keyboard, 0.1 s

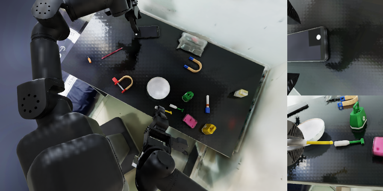R 76 717 86, 13 71 69, -43 67 -61, 13. L -22 758 584, 34 94 -1, 3 0 100, 89. Camera 808, 0 98 21, 100 0 0

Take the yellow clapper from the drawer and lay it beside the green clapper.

R> d5 f9 s4 k3 q3 l4 x13
